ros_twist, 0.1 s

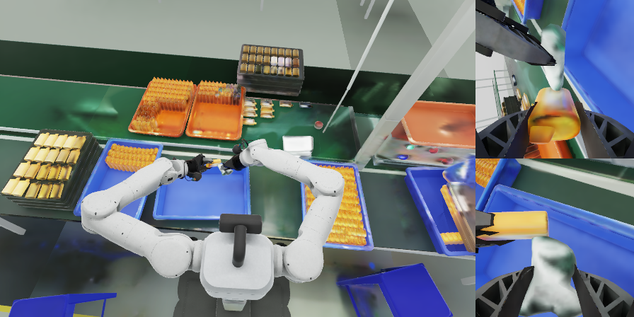R 477 85 169, 11 61 -78, 47 -72 -50, 41. L 486 148 191, 51 -70 -50, -29 41 -87, 40. Camera -189 10 1273, 55 1 -83, 5 -100 2

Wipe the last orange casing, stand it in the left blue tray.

right_twist: {linear: {x: -0.086, y: -0.091, z: -0.009}, angular: {x: -0.01, y: 0.01, z: -0.02}}
right_gripper: {position: 0.000}
left_twist: {linear: {x: -0.009, y: -0.006, z: -0.003}, angular: {x: -0.68, y: 0.96, z: 0.65}}
left_gripper: {position: 0.000}
